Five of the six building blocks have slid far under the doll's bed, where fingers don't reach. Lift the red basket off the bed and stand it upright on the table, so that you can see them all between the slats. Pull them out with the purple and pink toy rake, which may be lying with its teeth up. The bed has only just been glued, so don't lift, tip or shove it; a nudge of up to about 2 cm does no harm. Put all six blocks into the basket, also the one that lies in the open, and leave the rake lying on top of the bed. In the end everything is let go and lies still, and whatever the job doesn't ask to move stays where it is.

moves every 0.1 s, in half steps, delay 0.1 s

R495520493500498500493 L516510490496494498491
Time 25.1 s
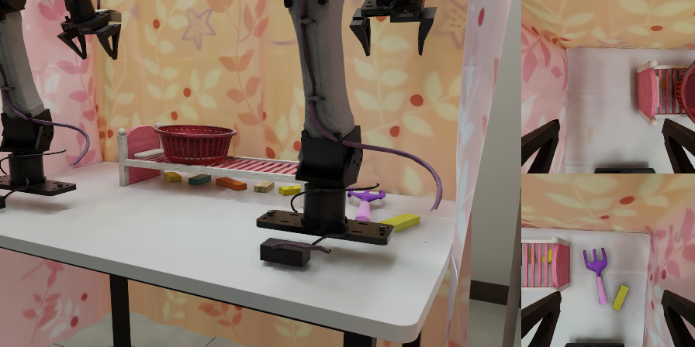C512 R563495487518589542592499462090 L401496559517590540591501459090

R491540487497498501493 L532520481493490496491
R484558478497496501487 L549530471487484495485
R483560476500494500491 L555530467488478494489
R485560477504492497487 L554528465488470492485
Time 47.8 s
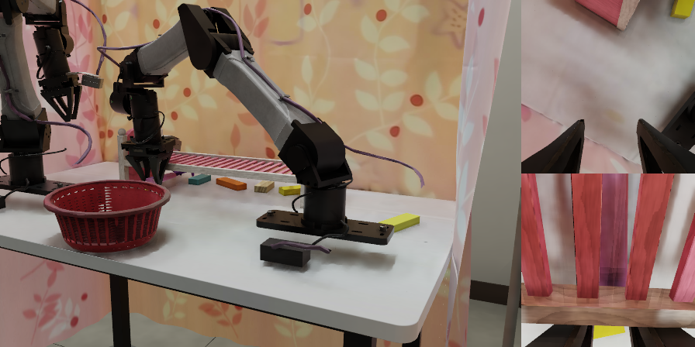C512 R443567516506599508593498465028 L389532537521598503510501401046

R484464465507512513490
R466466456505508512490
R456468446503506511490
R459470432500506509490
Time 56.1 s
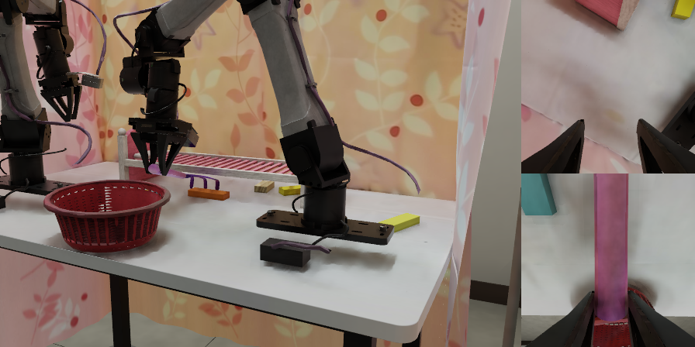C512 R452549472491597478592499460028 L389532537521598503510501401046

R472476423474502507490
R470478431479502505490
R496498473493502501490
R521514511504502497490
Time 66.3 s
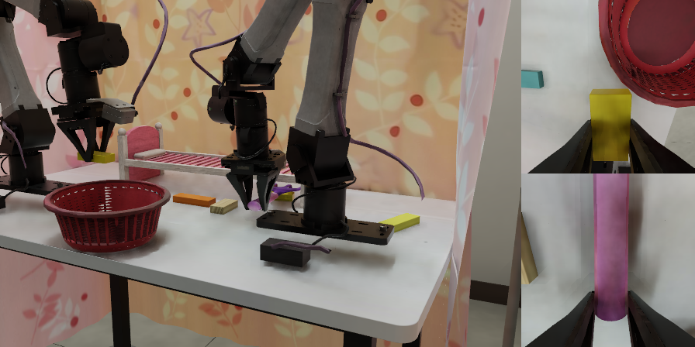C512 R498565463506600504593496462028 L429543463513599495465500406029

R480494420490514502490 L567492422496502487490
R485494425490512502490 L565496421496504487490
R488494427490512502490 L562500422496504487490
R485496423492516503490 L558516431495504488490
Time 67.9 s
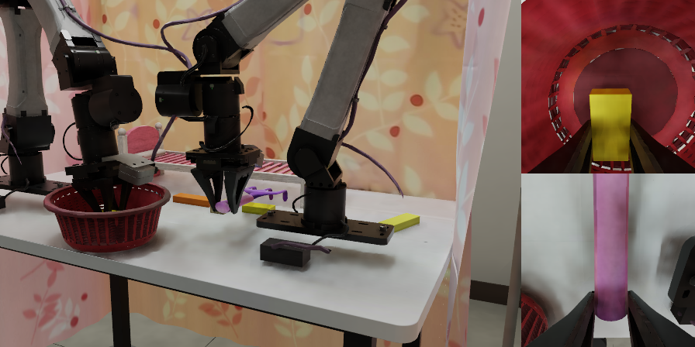C512 R487559440503600500592497460028 L442564443517598492459499409029

R501492507 L511520501
R501492507 L512520499
R501494507 L512516499
R501494507 L509510500
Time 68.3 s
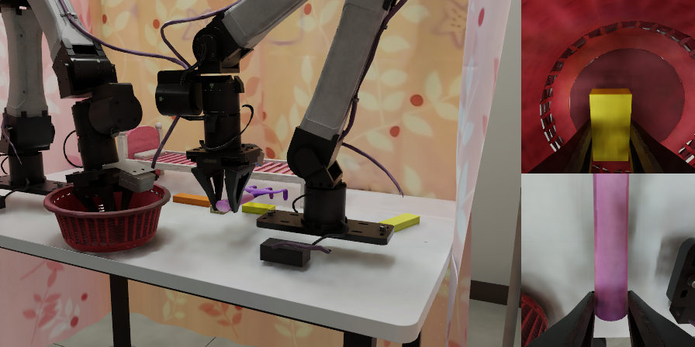C512 R488558441503600500592497460028 L442567443517598491459499409029

R501494507 L508504502
R500494504 L508502502
R500496504 L507502504
L507502504
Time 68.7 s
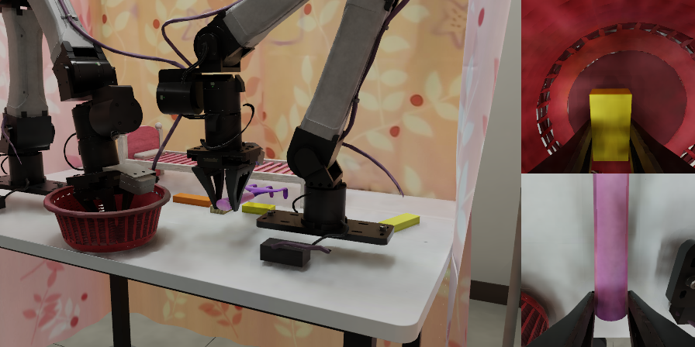C512 R488558441503600501592498460028 L442567443518598491459499409029

L505502503
L504502502
hold
hold
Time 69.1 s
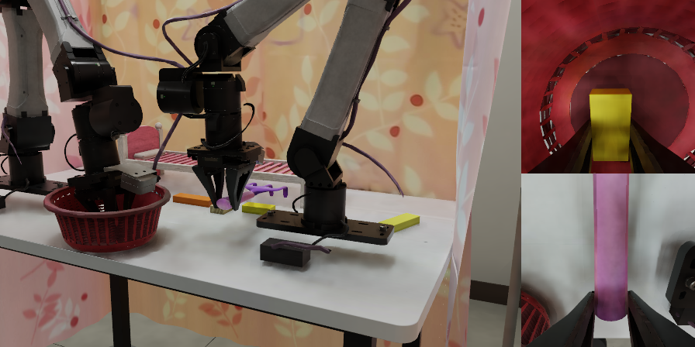C512 R488558441503600502592498460028 L443568443519598491459500409029

hold
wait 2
R502476505502498501490 L500500500501500503514
R504452509502496501490 L500500500501500503512
R510430525502486501490 L500500500500500500511
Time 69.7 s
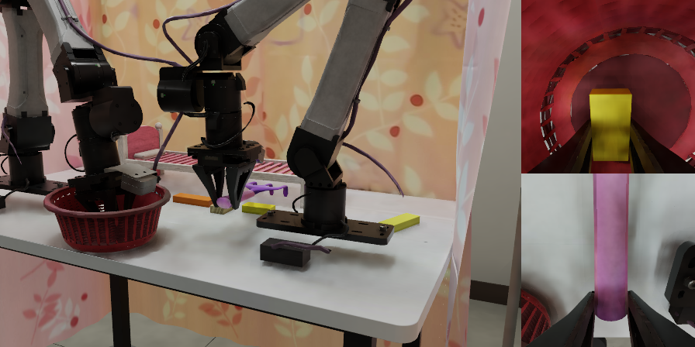C512 R487555442501600502592500461028 L443568443519598492459500409040

R520426535501478498490
R531432536501470494490 L501496498
R539438542500458491490 L500472500
R541440548502450492490 L500448500
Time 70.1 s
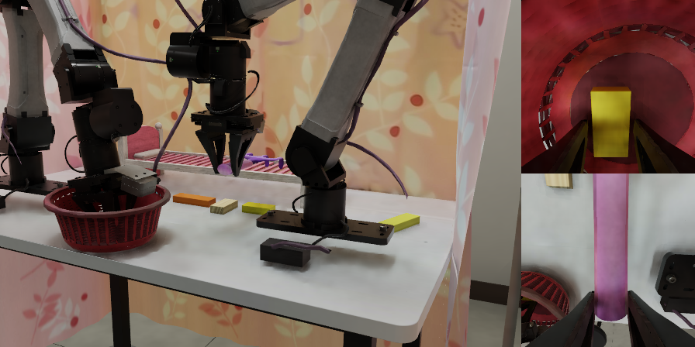C512 R489542450498600504595503468028 L442568444518598492459501409040

R537454550501448494490 L503420499
R529470544501446494490 L506396496
R525482540500448496490 L504390497
R521490547501446498490 L496398521500500500511
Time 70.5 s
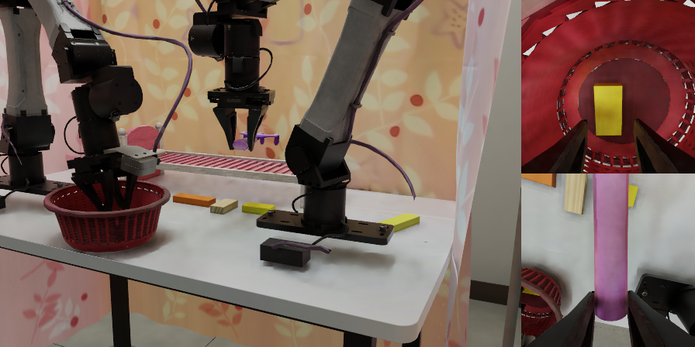C512 R494535458499600506599502487028 L444556442520597491459500409040

R519494555503444499490 L492408543503500504511
R510498546502452501490 L489432544504500505506
R507502553503448504490 L491448549503500504510
R506506564504444505490 L491460549501502503510
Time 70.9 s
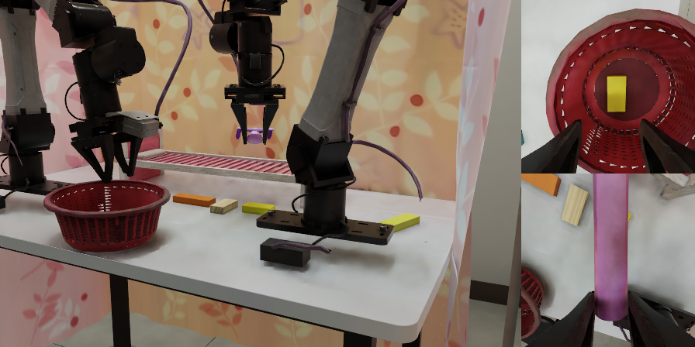C512 R499534465500600505600499507028 L444545447520598492460501408055

R506510580505440507490 L492468559499502502515
R504512585506434510490 L495472563497504501510
R502514589508432511490 L493486571497506501511
R501516590509432513490 L488500577496506503506
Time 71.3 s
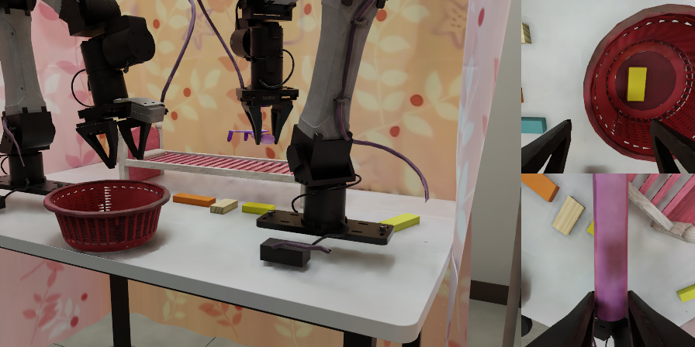C512 R505536476500600504595498531028 L445541458521598494461503408071

R499520589511432514490 L487510579498508504506
R498522591511432514490 L490512576496508503500
R498524591511432514490 L493516571496510500500
R499524594511432514490 L494520569494512499500
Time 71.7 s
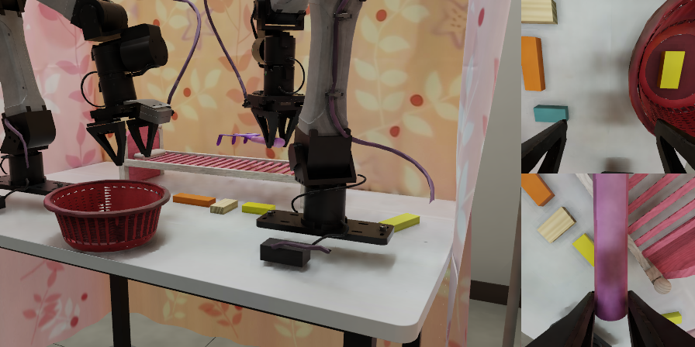C512 R510540488497600504583500556028 L444544473518598496463503407077

R501524595511434514490 L499522564495512497500
R502524593511434514490 L504520563494512495500
R500526592512434515490 L508520560493512492500
R502530589511434514490 L508522563493512492500
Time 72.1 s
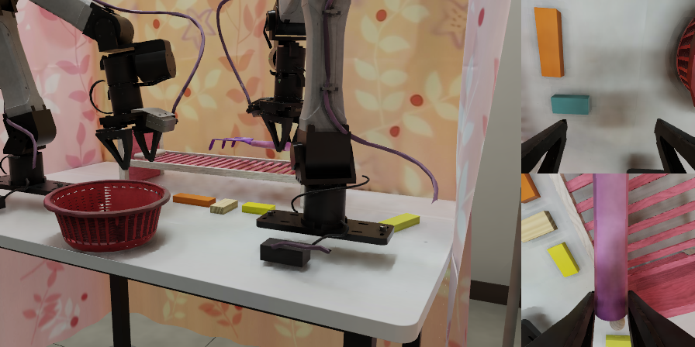C512 R514544500494600504564501577028 L442549486516599496463502407077

R499540580511440514490 L508524554493514492500
R496550574509446513490 L509526547495514493500
R489554553508460515490 L509532531494514495500
R483552538506472514490 L508534524494512495500
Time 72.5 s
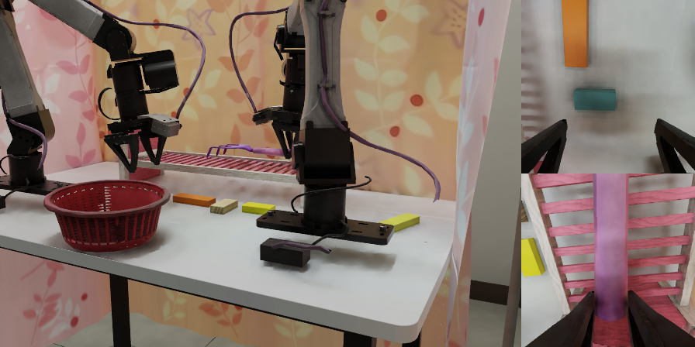C512 R518550510492600503543501590028 L442553496517599495461502408077

R478534525506482514490 L510532516494510495500
R477522515504490513490 L511530510495506493500
R478518509503494513490 L511526505495506493500
R478516504501496512490 L510522503494504495500
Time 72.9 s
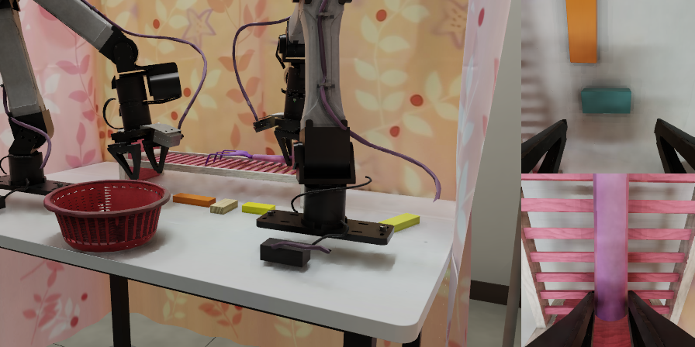C512 R518553513491599505537498593028 L442559500516599495458502409077

R479516502500498513519 L511520501494502495500
R478518500500498513519 L508520497494502495500
R481516497499498511517 L505520494494502495500
R487514495496500507500 L505516494493500496500
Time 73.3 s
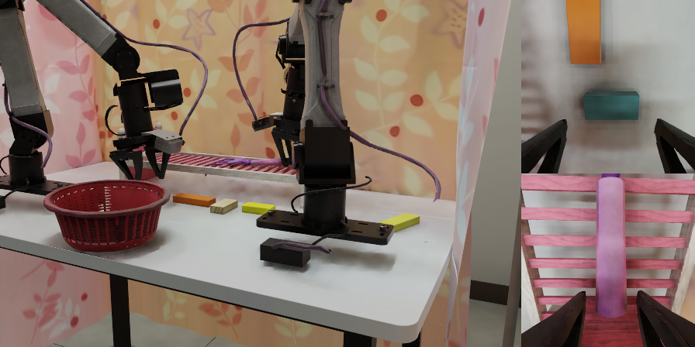C512 R516554513487599506536499593045 L443561501517598495458503409077

R496484495 L507514495491500495500
R500454496499504502500 L505512494491500495500
R512426486500514500500 L504510493493500496500
R523404478503526499500 L503508490493500496500
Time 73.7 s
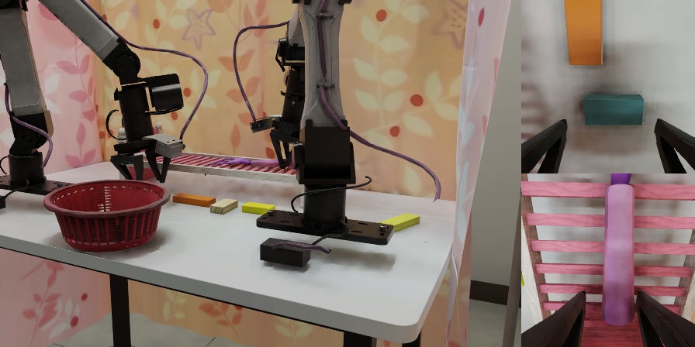C512 R515552513485599504537502593045 L443563501517598495458503409077

R525404472503530499500 L503506490493500496500
R533408463503538499500 L503504490493500496500
R538420456501546498500 L501504489492500498500
R544434448498554499500 L500502491492500498500
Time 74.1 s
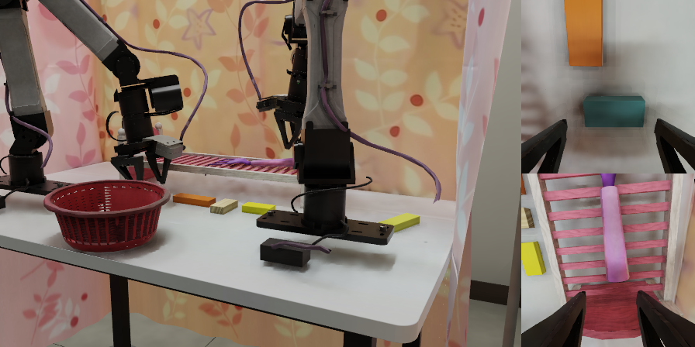C512 R519541510485599509550500586045 L444563501518598495458503409077

R547444443499558497500 L500502491492500498500
R547464439496558498500 L500502491494500499500
R546480436496558498500 L501502494
R549490440497558496500
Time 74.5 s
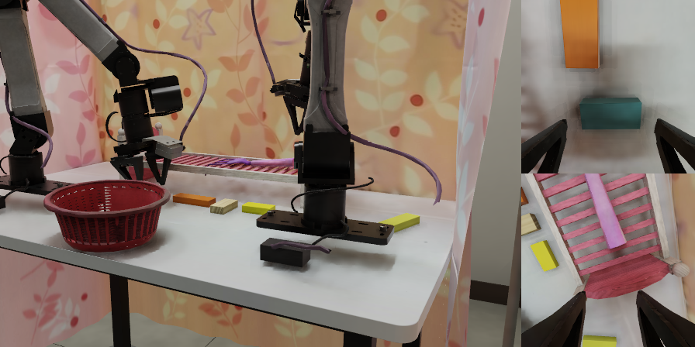C512 R525535503487598513571500570045 L444564500518598492458501409077

R549494444498560495500
R551496449501560494500
R551500452503560495500
R552504455504560493500
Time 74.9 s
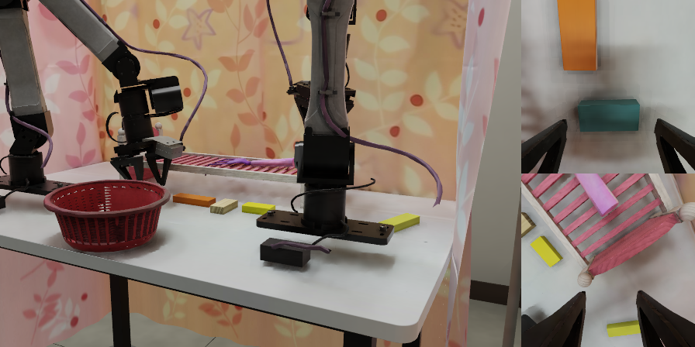C512 R532536494490599514588502548045 L444564500519598491458500409077

R552506459504558493500
R553508462506558492500
R554512460506558492500
R554514460506558492500
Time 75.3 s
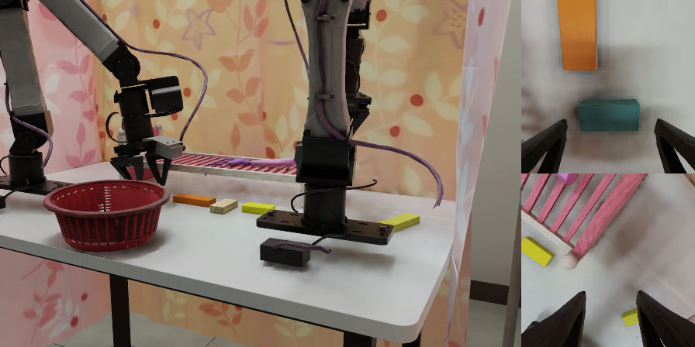C512 R538539486494599515598503522045 L444564500519598491458500409077

R553514462506558492500
R555514463506558492500
R555516463507558490500
R556516461505558489500
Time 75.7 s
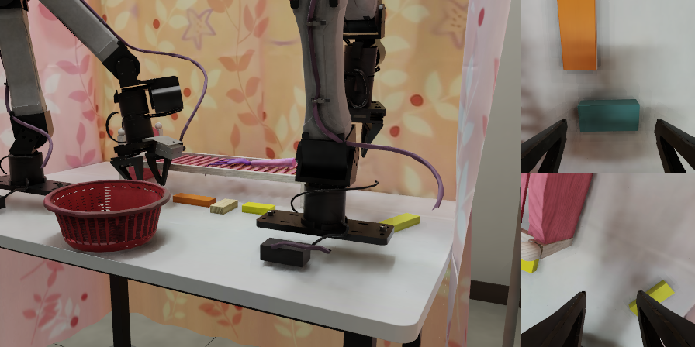C512 R545544479498599517600503494045 L444564500518598491458500409077

R554518460505556489500
R556518461505556489500
R556518461505556489500
R558518462505556489500
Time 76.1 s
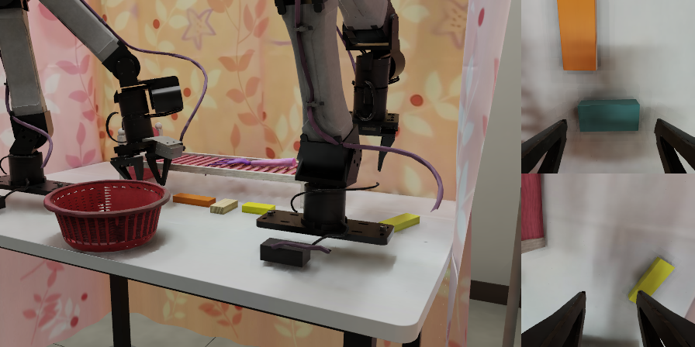C512 R551548471503599516594503467045 L444564500518598491458500409077

R558518462505556489500
R558522460505556489500
R557526459504556488500
R545516474504540488500
